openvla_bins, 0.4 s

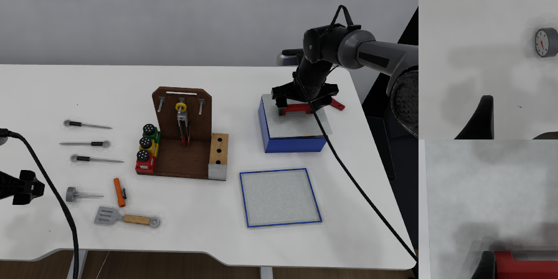R 217 -77 701, 4 44 90, 100 -5 -2, 72. L -353 88 514, 2 24 97, 100 3 -3, 80. Camera 634, 0 -56 -83

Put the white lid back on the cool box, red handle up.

125 125 132 131 126 130 80 128 128 128 128 128 128 204
